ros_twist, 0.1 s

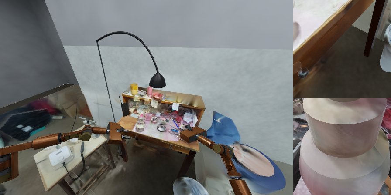R 590 -299 260, 85 29 -43, 33 -95 0, 44. L 547 148 243, 26 -80 -54, -95 -30 -2, 57. Base. Camera 68 -2 875, 85 0 -52, 0 -100 0

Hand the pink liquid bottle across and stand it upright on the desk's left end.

right_twist: {linear: {x: -0.031, y: 0.284, z: 0.007}, angular: {x: 0.11, y: 0.01, z: 0.43}}
right_gripper: {position: 0.033}
left_twist: {linear: {x: 0.008, y: -0.026, z: -0.011}, angular: {x: -0.17, y: -0.01, z: -0.18}}
left_gripper: {position: 0.064}
cmd_vel: {linear: {x: 0.000, y: 0.000}, angular: {z: 0.00}}
